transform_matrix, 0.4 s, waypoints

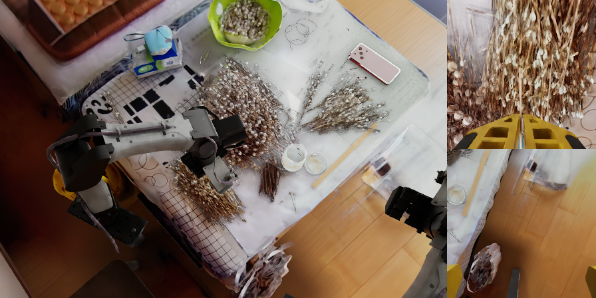R 274 -353 309, 43 1 -90, 0 -100 -1, 94. L 227 121 91, 1 -1 -100, -92 40 -1, 1. Camera -59 -77 1088, 33 17 -93, 45 -89 0
right matrix: 0.903 0.001 0.431 0.274 -0.003 -1.000 0.008 -0.353 0.431 -0.008 -0.903 0.309; gripper: 0.094
left matrix: -0.397 -0.918 0.006 0.227 -0.918 0.397 -0.007 0.121 0.004 -0.009 -1.000 0.091; gripper: 0.001

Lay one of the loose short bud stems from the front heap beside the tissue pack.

right matrix: 0.902 0.001 0.431 0.274 -0.002 -1.000 0.008 -0.353 0.431 -0.008 -0.902 0.309
left matrix: -0.154 -0.988 -0.018 0.280 -0.988 0.154 0.008 0.278 -0.005 0.019 -1.000 0.079; gripper: 0.000
